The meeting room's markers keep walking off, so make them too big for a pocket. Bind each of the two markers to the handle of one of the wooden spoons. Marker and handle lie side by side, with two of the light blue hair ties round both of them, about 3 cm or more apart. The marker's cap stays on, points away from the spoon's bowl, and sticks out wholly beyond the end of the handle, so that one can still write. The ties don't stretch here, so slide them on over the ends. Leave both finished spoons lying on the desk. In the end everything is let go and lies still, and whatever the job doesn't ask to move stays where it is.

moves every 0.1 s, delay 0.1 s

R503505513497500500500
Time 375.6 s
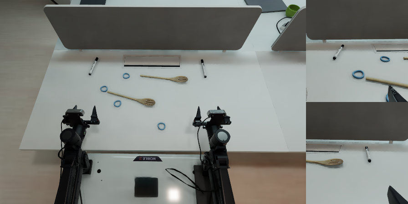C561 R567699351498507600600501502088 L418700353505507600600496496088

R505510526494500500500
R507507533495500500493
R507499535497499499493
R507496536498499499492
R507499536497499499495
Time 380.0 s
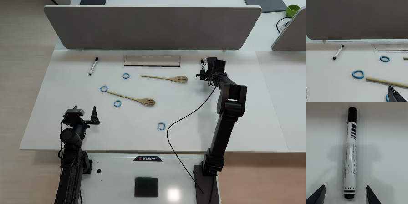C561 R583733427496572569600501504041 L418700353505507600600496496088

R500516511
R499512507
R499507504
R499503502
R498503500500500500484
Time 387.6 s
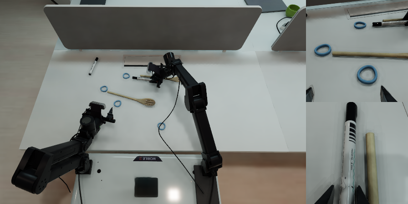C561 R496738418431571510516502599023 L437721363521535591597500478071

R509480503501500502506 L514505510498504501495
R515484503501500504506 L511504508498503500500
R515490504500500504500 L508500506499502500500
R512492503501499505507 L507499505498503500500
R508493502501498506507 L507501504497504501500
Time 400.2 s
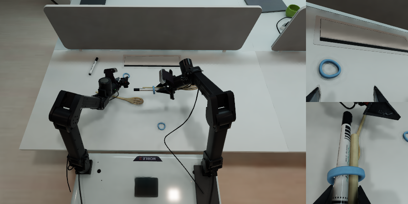C561 R505707381416554500501501600025 L457721411535538585589459481057

L497510512500502512500
L497509511500502511500
L498509508499502513500
L497508507500503515500
L497508506500503516500
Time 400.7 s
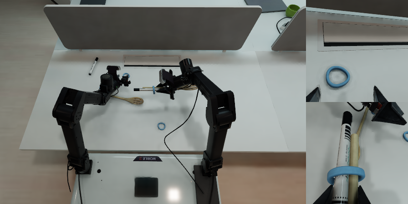C561 R505707381416554500501501600025 L456723416532543585594475477057

L498507503499502511500
L498506504499502511500
L499506505500502514500
L499507505500503515500
L499506502500502510500
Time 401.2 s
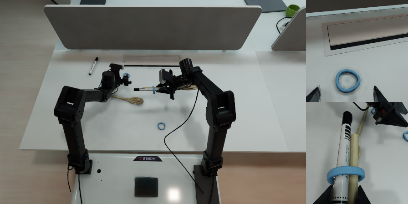C561 R505707381416554500501501600025 L455725419527547584596494473057

L499505500499501505500
L499504499
L500503499
L500503499
L500503499
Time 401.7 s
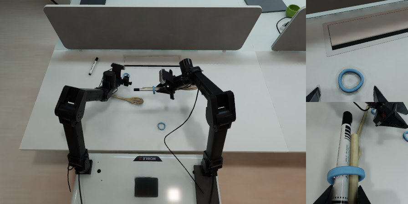C561 R505707381416554500501501600025 L455726419525548584596499472057

L500502499
hold
hold
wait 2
L504509511
L507518522
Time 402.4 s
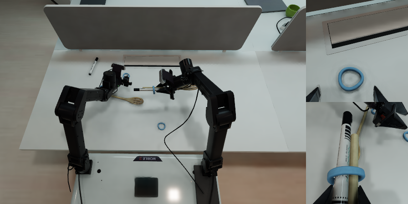C561 R505707381416554500501501600025 L455727420525549584596500472057

L508525524
L507523522
L505517517
L504514513
L502510508
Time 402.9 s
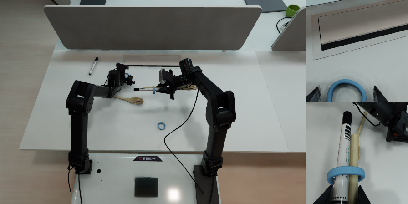C561 R505707381416554500501501600025 L458738429524551583596500472057

L501506504
L500502502
L500502501
L499502500500500500493
L499502499500500500493
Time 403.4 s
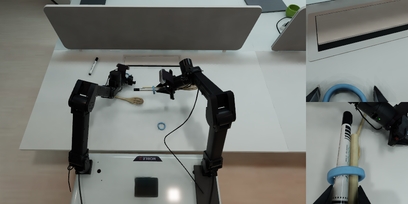C561 R505707381416554500501501600025 L459740431525549584596500472056

L499502499500500500476
L499502499500500500480
L499501499500500500460
L499501499500500500460
L499489499500500500460
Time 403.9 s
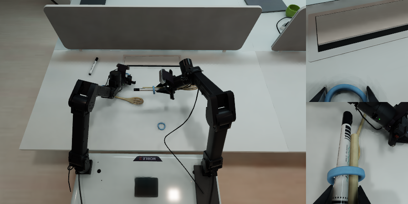C561 R505707381416554500501501600025 L459740431525549584596500472041

L499477499499500500460
L502464488498499492490
L504456479499497484490
L506459472498497478490
L508463470497497477490
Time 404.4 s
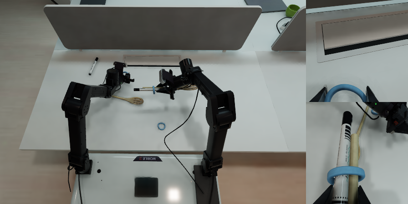C561 R505707381416554500501501600025 L458729425527548583596490474041

L508467471498498476490
L508470472498497476490
L508477473498497476490
L508480473498497476490
L508482473499498476490
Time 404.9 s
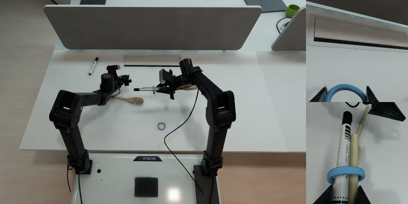C561 R505707381416554500501501600025 L460719411537542583588457482041

L507482474499497476490
L508482474499497476490
L508481474499497476490
L508482474499498476490
L507482474499498476490
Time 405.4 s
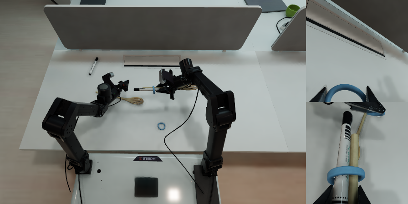C561 R505707381416554500501501600025 L462714397545532584569429490041

L509483476499498477490
L511484480499497478490
L508487489500498484490
L507488493500497484490
L508489494500497484490
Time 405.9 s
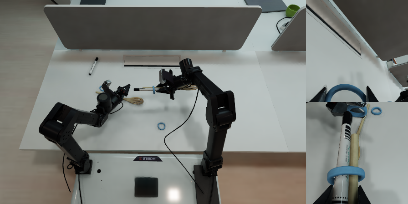C561 R505707381416554500501501600025 L466710388550521584546411495041

L507492495500498487490
L506493497499498486490
L506493498499497484490
L506494498499498488490
L505493498499498487490
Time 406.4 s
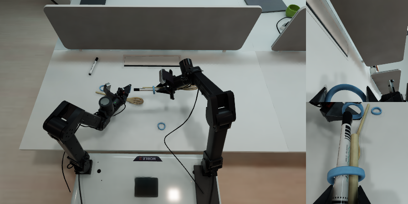C561 R505707381416554500501501600025 L469709386549513586527404499041

L505494498499498484490
L507494497499498481490
L507493497499497481490
L504492499500498487490
L501494500500499493490
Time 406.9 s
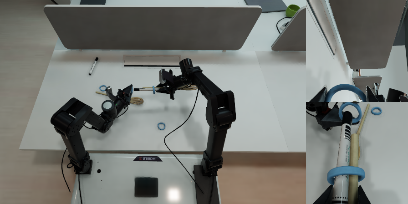C561 R505707381416554500501501600025 L472708385548504588505400502041

L500495500
L500497500
L500497500
L500497500
L500497500
L500497500
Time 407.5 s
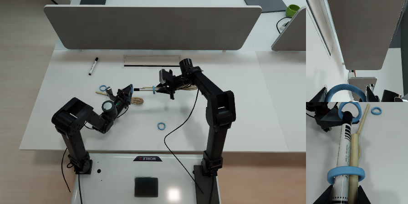C561 R505707381416554500501501600025 L472707385548503588501400503041

hold
hold
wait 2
L507499500
L513500499
L524501500
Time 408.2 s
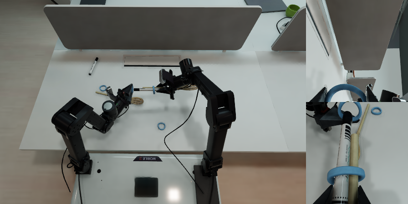C561 R505707381416554500501501600025 L473706385547501588500400502041

L529504503
L525505504
L518506503
L514505502
L514505501
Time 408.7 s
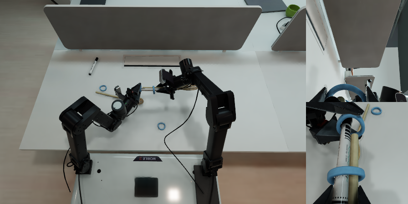C561 R505707381416554500501501600025 L484705386548500588499400501041

L513505500
L512506499
L510505499
L508505500
L504506500499500502517
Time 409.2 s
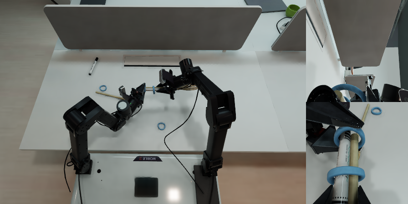C561 R505707381416554500501501600025 L489705386548500588499400501041

L502507500499500502517
L500506497499500502515
L499504494
L492503482
L487499471
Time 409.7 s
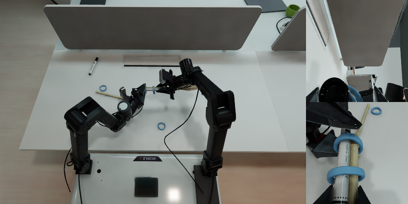C561 R505707381416554500501501600025 L489707384547502588500400503056

L477498477501502506500
L470499487500504511500
L467503497499505514500
L470509500497506516500
L473512506497506517500
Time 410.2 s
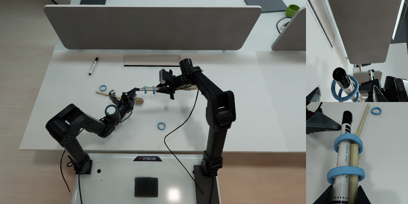C561 R505707381416554500501501600025 L476705377549507587511401502056

L473514511497507517500
L474515515496507517500
L475513517497507516500
L475513519497507516496
L474515519496508516500
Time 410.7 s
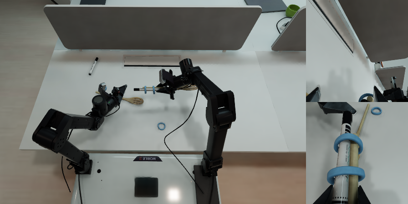C561 R505707381416554500501501600025 L462709385552522583534406504056

L475514518497507516500
L475515517496507516500
L474515518496508516500
L474514518496507515500
L475515517496507515500
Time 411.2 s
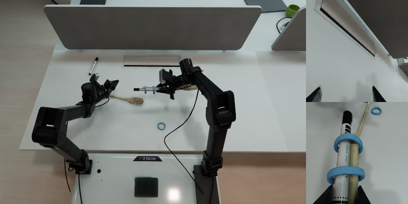C561 R505707381416554500501501600025 L448712395551536578554416503053

L476515517497507515500
L473514518497507515495
L472514518496508515495
L474513517496507514500
L474514516496507515500
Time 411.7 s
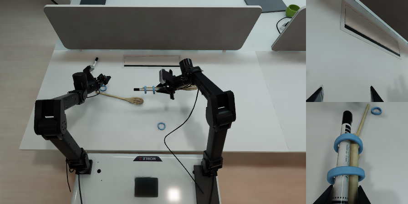C561 R505707381416554500501501600025 L434716406547550573572431501049

L474514517496507515500
L473513517497507514500
L473514517496507514500
L472514517496507515500
L472513516496506514500
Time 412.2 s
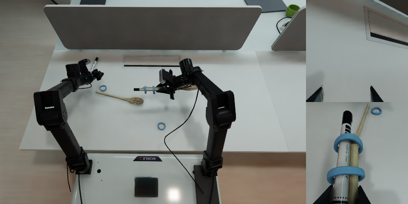C561 R505707381416554500501501600025 L421721416541562567586448496049

L472513516496506515495
L473513516496506514495
L477511513496505513500
L485509507497504509500
L488508505497504508500
